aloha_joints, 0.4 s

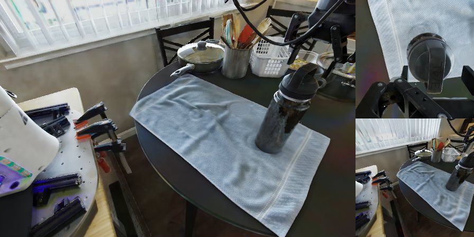R joints -5 32 -17 -94 11 123 -32, 640 -223 283, -2 1 -100, -11 99 1, 75. Camera 215 -395 483, 33 64 -69, 87 -49 -4
[-0.092, 0.556, -0.291, -1.641, 0.194, 2.153, -0.550, 0.84]

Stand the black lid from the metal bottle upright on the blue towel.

[-0.088, 0.546, -0.292, -1.671, 0.197, 2.199, -0.543, 0.14]
